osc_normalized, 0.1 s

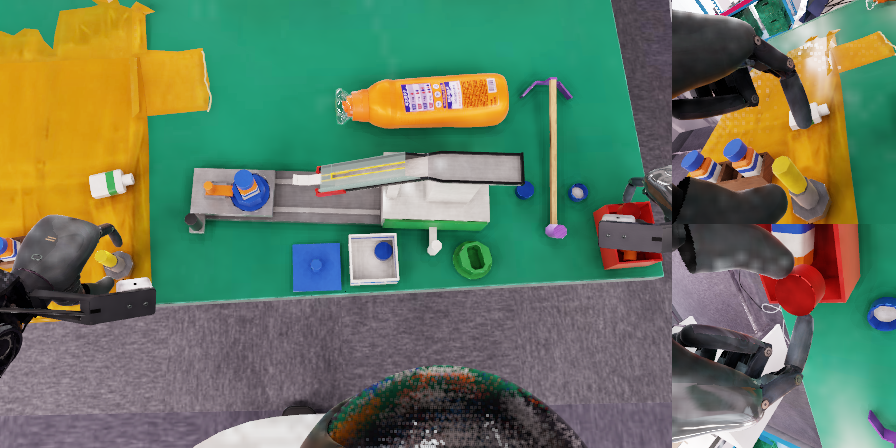R 392 -464 76, 2 15 -99, 98 18 5, 28, tips 26 125 113, 34 127 152, 23 95 76, -2 102 77, -25 106 74. L 308 335 133, 6 -16 -99, -98 16 -9, 45, tips 48 -119 121, 48 -137 149, 20 -97 66, 0 -104 68, -17 -108 66. Camera 145 9 985, 24 0 -97, -1 -100 0

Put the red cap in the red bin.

[-0.004, -0.002, -0.018, 0.000, 0.000, 0.000, 0.56, 0.000, 0.000, 0.000, 0.000, 0.000, 0.000, 0.000, 0.000, 0.000, 0.000, 0.000, 0.000, 0.000, 0.000, 0.000, 0.000, 0.000, 0.000, 0.000, 0.000, 0.000, 0.00, 0.000, 0.000, 0.000, 0.000, 0.000, 0.000, 0.000, 0.000, 0.000, 0.000, 0.000, 0.000, 0.000, 0.000, 0.000]
